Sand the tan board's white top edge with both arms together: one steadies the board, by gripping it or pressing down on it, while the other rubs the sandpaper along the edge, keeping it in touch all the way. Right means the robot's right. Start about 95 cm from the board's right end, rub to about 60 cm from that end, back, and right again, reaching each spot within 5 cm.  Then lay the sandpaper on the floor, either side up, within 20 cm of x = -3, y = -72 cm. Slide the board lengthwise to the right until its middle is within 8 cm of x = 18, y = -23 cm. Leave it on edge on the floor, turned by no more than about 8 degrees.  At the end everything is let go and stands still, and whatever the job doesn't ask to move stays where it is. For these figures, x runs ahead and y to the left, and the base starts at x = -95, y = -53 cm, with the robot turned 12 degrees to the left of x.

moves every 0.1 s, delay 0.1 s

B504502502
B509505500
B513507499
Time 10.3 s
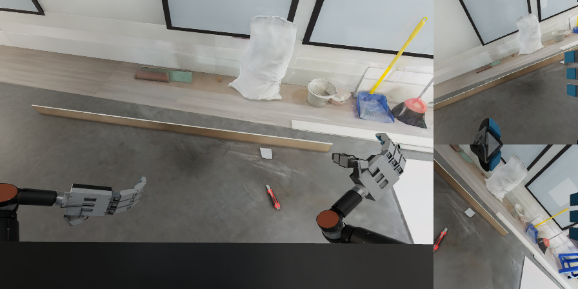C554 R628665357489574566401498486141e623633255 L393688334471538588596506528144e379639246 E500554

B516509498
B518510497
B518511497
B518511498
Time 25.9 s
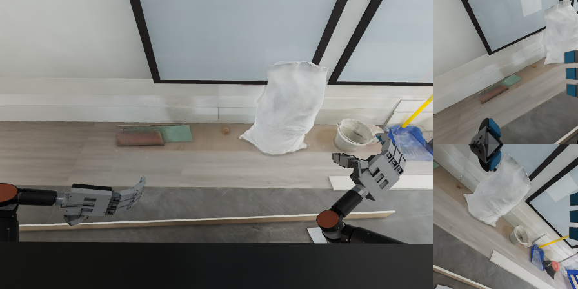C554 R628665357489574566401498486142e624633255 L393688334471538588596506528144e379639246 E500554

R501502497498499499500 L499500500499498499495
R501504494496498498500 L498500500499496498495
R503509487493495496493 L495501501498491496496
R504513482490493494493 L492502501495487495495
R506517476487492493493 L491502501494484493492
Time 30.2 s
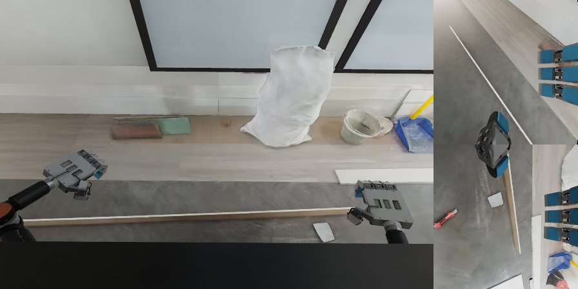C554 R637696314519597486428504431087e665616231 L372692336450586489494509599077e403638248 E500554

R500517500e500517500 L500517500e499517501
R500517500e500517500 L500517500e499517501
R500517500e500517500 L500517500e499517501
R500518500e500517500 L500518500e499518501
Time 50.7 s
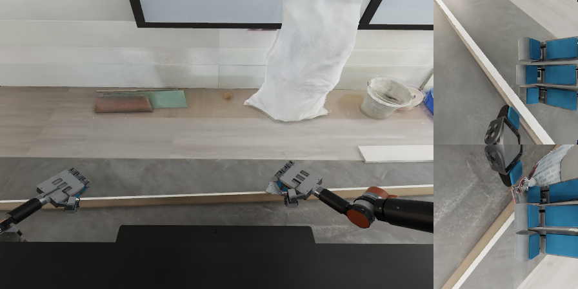C554 R572711336520597487508485402000e644616276 L346723334451586489495510599004e375636259 E500554

R447499497
R447499497499498501500
R446499496
R454500498
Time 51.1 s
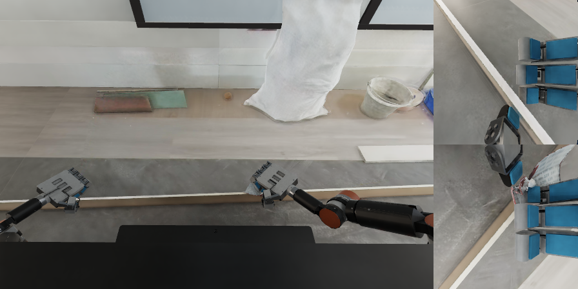C554 R546711335520597487511485402000e628621277 L346723334451586489495510599004e375636259 E500554

R460500497
R473499498500499501500
R483499498
R493500500
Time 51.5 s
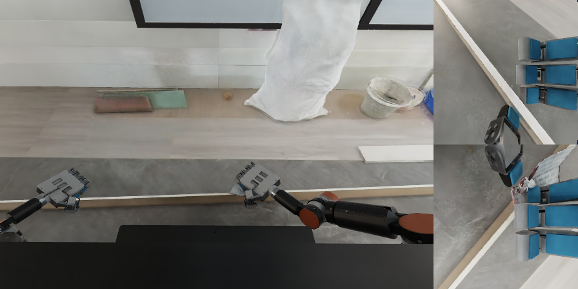C554 R535711335519597487511484402000e618623277 L346723334451586489495510599004e375636259 E500554

R498500500
hold
hold
hold
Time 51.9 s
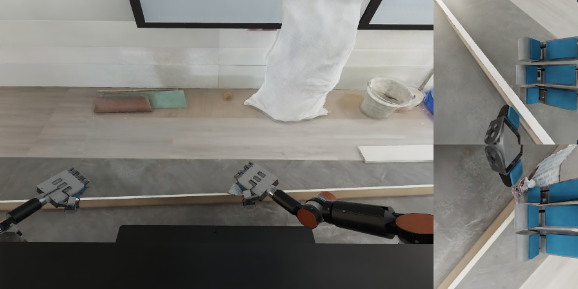C554 R534711335519597487512485402000e617623277 L346723334451586489495510599004e375636259 E500554

hold
R505500500
R511500500
R524500501
R534500502
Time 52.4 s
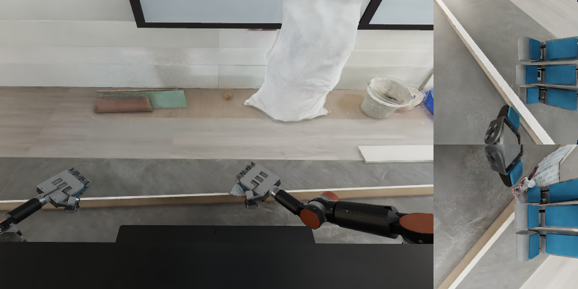C554 R537711334519597487512484402000e620623277 L346723334451586489495510599004e375636259 E500554

R544501503501502499500
R551501503
R553501502
R554501503
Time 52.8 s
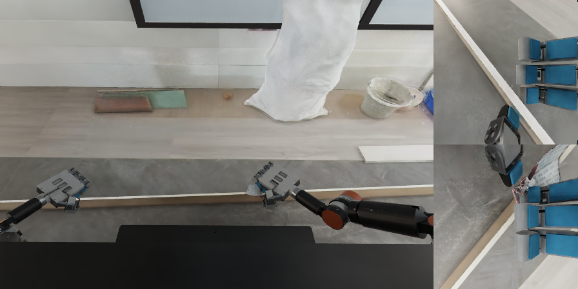C554 R559711335519597487510485402000e636619277 L346723334451586489495510599004e375636259 E500554

R554501503500502499500
R553501503
R553500503
R553500503500501499500
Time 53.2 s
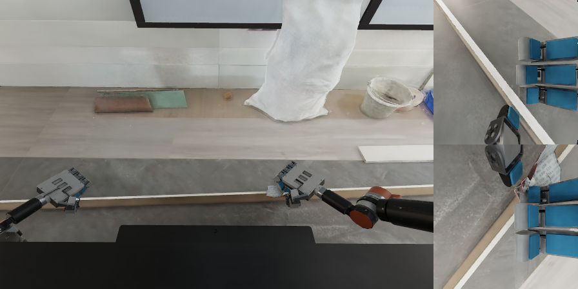C554 R579711336519597487509485402000e648614276 L346723334451586489495510599004e375636259 E500554

R553501503
R554500502501501499500
R554500502
R553501502500502499500
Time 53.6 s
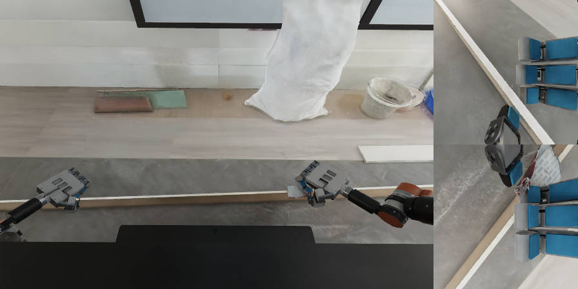C554 R602711337519597487507485401000e657608275 L346723334451586489495510599004e375636259 E500554

R546501503
R539500502
R527500501
R516500501
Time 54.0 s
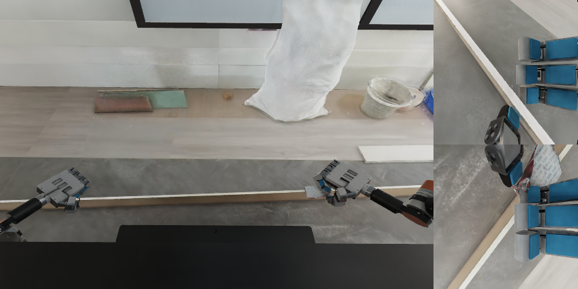C554 R621711338519597486506485401000e660606274 L346723334451586489495510599004e375636259 E500554

R507500500
R502500500
hold
hold
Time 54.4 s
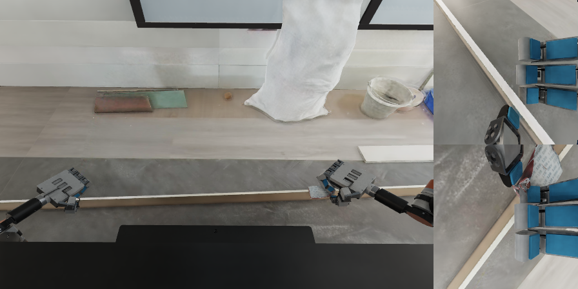C554 R623711338519597486506485401000e661606273 L346723334451586489495510599004e375636259 E500554

hold
R501497497
R501494494
R504488489500502500500
R506484483501503500500
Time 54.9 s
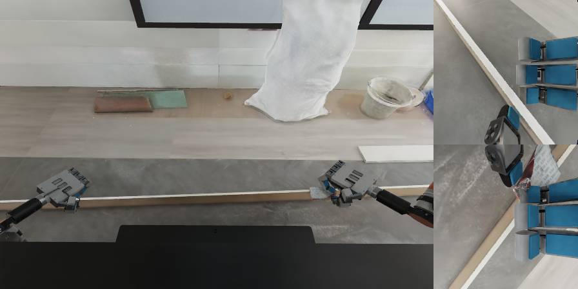C554 R624709335520597486505485401000e664604271 L346723334451586489495510599004e375636259 E500554

R513485479501507498500
R519488476501511497500
R524493475502514497500
R527500475503517495500
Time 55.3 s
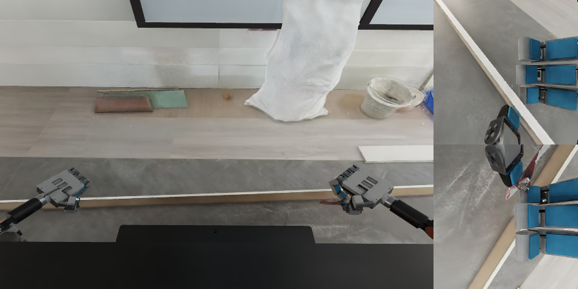C554 R630703327522597487492488401000e674599260 L346723334451586489495510599004e375636259 E500554

R528504475502517495500
R528508474502517496500
R527515480503516495500
R526523483502515496500
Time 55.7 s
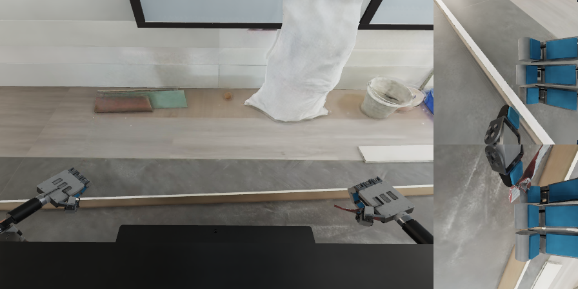C554 R645706316527595485462496407000e675603247 L346723334451586489495510599004e375636259 E500554

R524531487501513497500
R521537489501511496500
R513535488501508497500
R505532487501505499500
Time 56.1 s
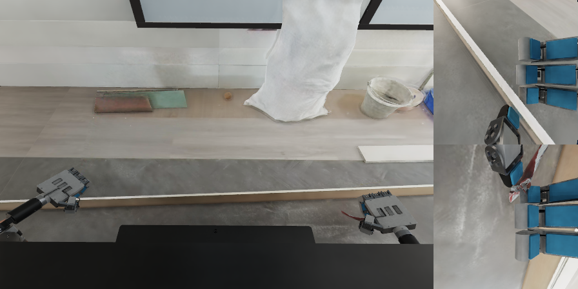C554 R655719312529594483448501415000e668612244 L346723334451586489495510599004e375636259 E500554

R500527487
R495524485
R495519488
R495515491
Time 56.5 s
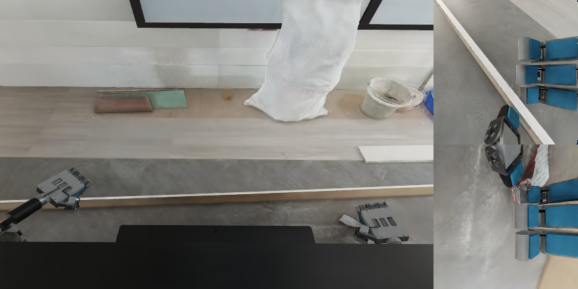C554 R655731306529594483445502417000e657622242 L346723334451586489495510599004e375636259 E500554

R497509495
R498505497
R500503498
hold
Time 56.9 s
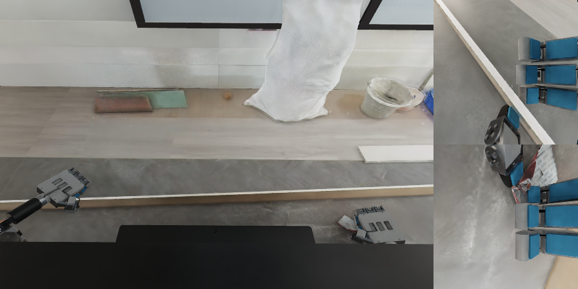C554 R654734304529594483445502416000e653625241 L346723334451586489495510599004e375636259 E500554

hold
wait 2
R500500500500500500514
R500500500500500500510
hold
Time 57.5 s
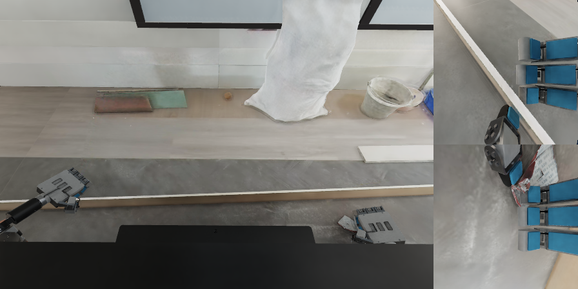C554 R654734304529594482445502416010e653625241 L346723334451586489495510599004e375636259 E500554

hold
hold
hold
R500500500500500500526
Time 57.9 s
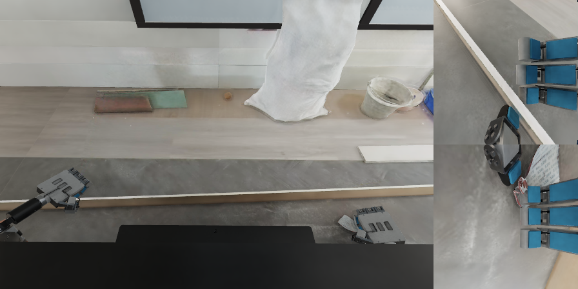C554 R654734304529594482445502416010e653625241 L346723334451586489495510599004e375636259 E500554

R500499500500500500526
R500490499500500500531 L500499500500500500496
R500482498500500500522
R501468496500501500519 L501499500
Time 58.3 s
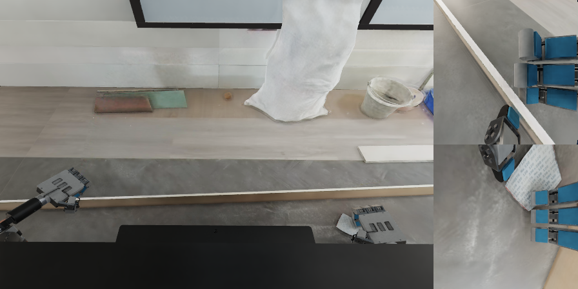C554 R653731304530594482445501416048e657622241 L346723334451586489495510599000e375636259 E500554

R501458494500501500512 L502498500
R503454494500500501514 L508498500
R502454493500500500510 L513498501
R502455493501501500513 L521498501
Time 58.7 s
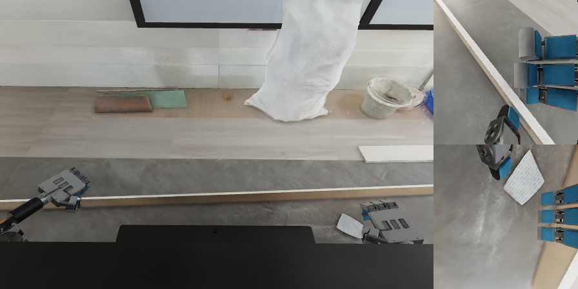C554 R653711301530594482445502416070e673607237 L349722335451586489495510599000e379637257 E500554

R501457493500500501510 L528498501
R501469495500500500508 L534499501
R502480497501500500505 L538500501
R500491498 L539500501
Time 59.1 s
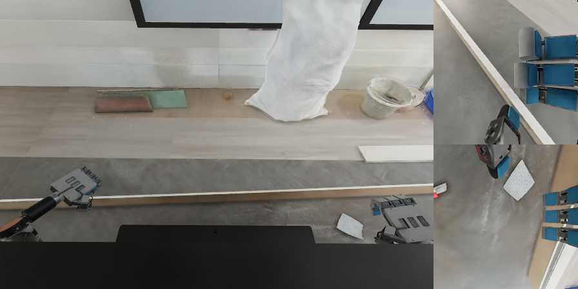C554 R654698298530594483445502416081e679597233 L361722335451586489495510599000e388638254 E500554

R500498500 L539499501
L538499501
L539500501
L539500502
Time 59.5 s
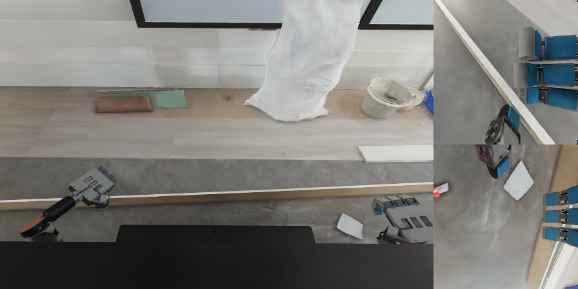C554 R654697298530594483445502416082e680596233 L378722336450586489495510599000e401638251 E500554

L539499502
L539499501
L539499501e517496488
L539499502e513497487
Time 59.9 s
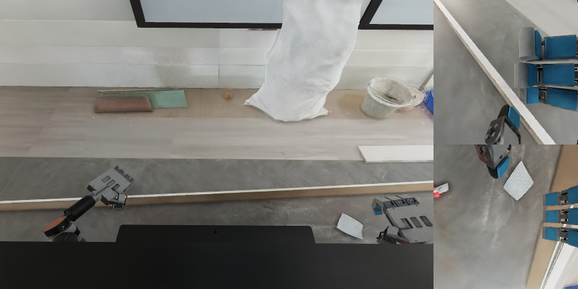C554 R654697298530594483445502416082e680596233 L395722336450586489495510599000e413635249 E500554

L540500501
L536500501
L533500501
L525500501e502499492
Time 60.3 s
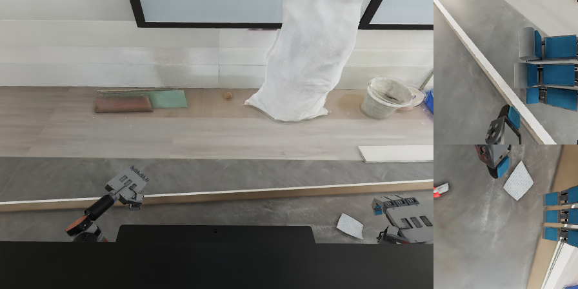C554 R654697298530594483445502416082e680596232 L413722337450586489495510599000e420633246 E500554

L518500501e495502490
L510501500
L505500501
L502499501
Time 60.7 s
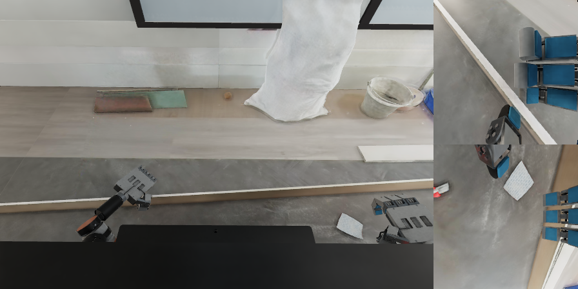C554 R654697298530594483445502416082e680596232 L418723337451586489495510599000e420633244 E500554

Le494503495
Le494503495
hold
hold
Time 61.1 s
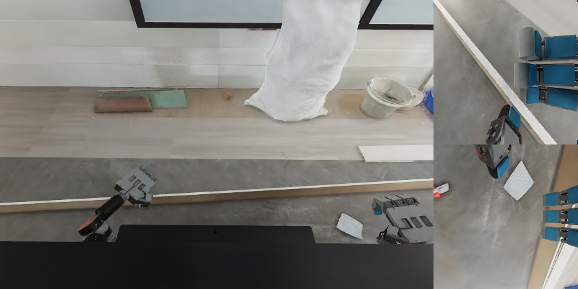C554 R654697298530594483445502416082e680596232 L418722337451586489495510599000e419633244 E500554

hold
hold
hold
hold
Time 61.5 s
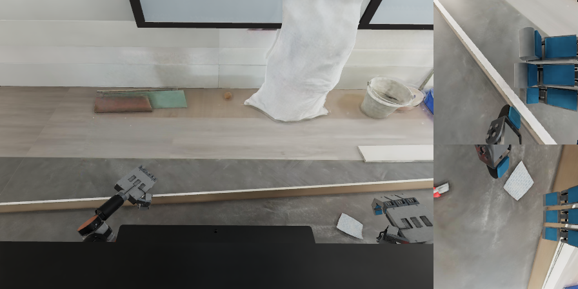C554 R654697298530594483445502416082e680596232 L418722337451586489495510599000e419633244 E500554

hold
L500500500500500500514
L500500500500500500511
hold
hold
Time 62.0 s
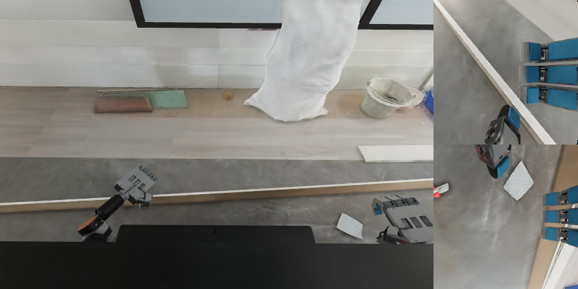C554 R654697298530594483445502416082e680596232 L418722337451586489495510599010e419633244 E500554

hold
hold
L500500500500500500515
L500500500500500500515
L500500500500500500507
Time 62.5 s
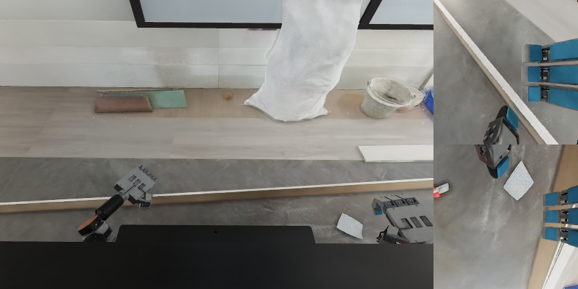C554 R654697298530594483445502416082e680596232 L418722337451586489495510599023e419633243 E500554

hold
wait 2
L500496500500500500510
L499493500500500500510
L496482499500500501522
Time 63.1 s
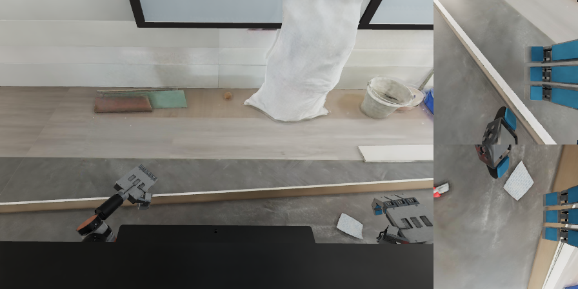C554 R654697298530594483445502416082e680596232 L418721338451587489495510599030e418634242 E500554

L494470498500500501519e479508474
L492461497500501501518e469510470
L491455496501502501512
L489455497501501501514
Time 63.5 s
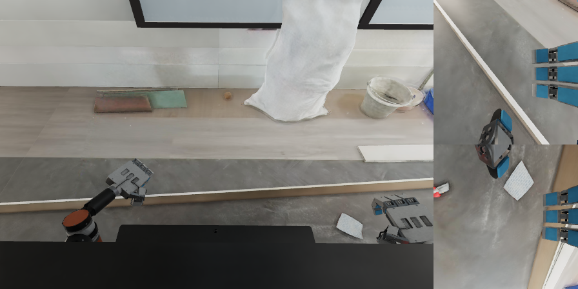C554 R654697298530594483445502416082e680596233 L416706337452587488495510599057e411636234 E500554

L489456497500500501510
L491468498500500502507e488503493
L495480499501500501505e483504495
L497490499
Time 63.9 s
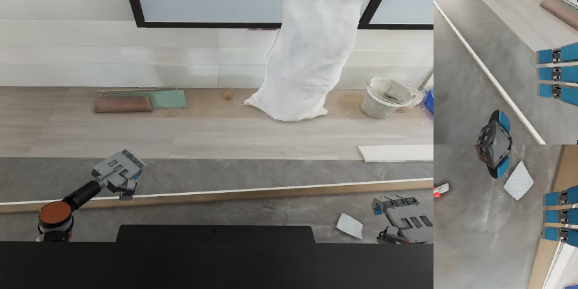C554 R654697298530594483445502416082e680596233 L412690336451587489495510599070e408637230 E500554

hold
hold
hold
hold
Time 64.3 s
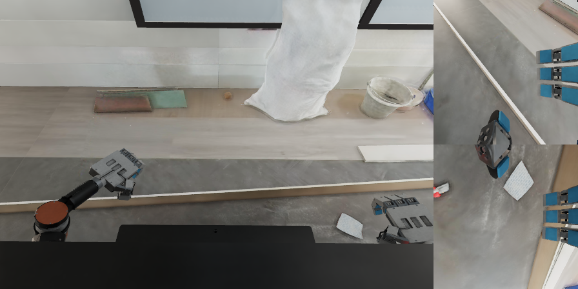C554 R654697298530594483445502416082e680596233 L412688335451586489495509599071e407637229 E500554

hold
hold
hold
hold
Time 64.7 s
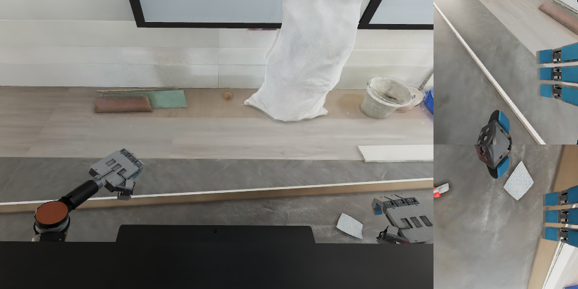C554 R654697298530594483445502416082e680596233 L412688335451586489495509599071e407637229 E500554

hold
hold
hold
hold
